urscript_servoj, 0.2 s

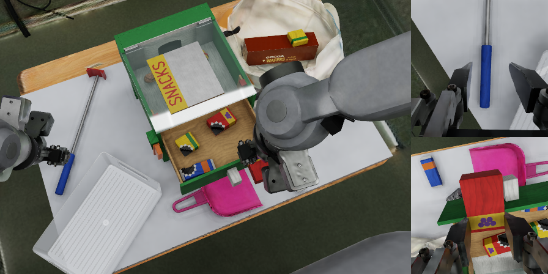R joints -98 -57 63 131 4 7 -46, 335 -144 203, 17 -1 -98, 5 100 0, 36. L joints -53 -51 118 -95 -115 28 -5, 534 226 84, 27 -16 -95, -52 -85 0, 41. Camera 107 48 979, 36 -14 -92, -37 -93 0
servoj([-1.7084, -0.9934, 1.0924, 2.2860, 0.0735, 0.1300, -0.8021]) # right
rq_move(152) # right
servoj([-0.9330, -0.8959, 2.0515, -1.6517, -2.0010, 0.4926, -0.0866]) # left
rq_move(137) # left

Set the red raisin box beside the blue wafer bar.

servoj([-1.7413, -0.9593, 1.0225, 2.3469, -0.0235, 0.0878, -0.7677]) # right
rq_move(187) # right
rq_move(133) # left
